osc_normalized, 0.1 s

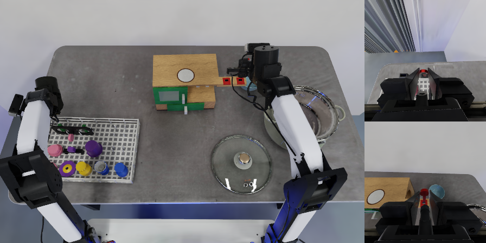R 545 -220 282, 82 3 -57, 3 -100 -1, 21. L 386 539 159, 1 76 -65, 100 -2 -1, 21. Camera -4 8 915, 46 -1 -89, 0 -100 1

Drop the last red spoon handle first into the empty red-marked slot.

[0.000, 0.000, 0.000, 0.000, 0.000, 0.000, 1.00, 0.000, 0.000, 0.000, 0.000, 0.000, 0.000, 1.00]
